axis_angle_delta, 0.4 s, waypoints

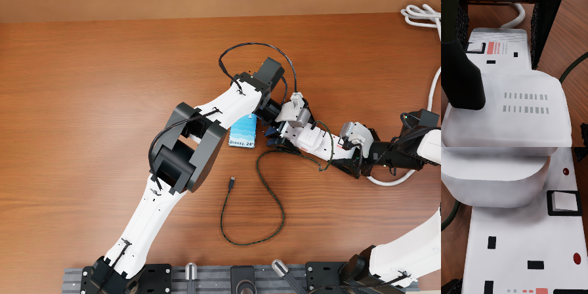R 308 -265 19, 33 64 -69, 88 -48 -2, 69. L 338 -180 40, -45 -80 -40, -88 48 2, 88. Camera 59 24 770, 33 2 -94, -1 -100 -2

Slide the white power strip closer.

right position: 0.0 0.0 0.0; rotation: 0.67 0.41 -0.62 0.1; gripper: 2.8
left position: -0.5 -0.4 0.6; rotation: 0.32 0.83 -0.46 0.4; gripper: 8.8
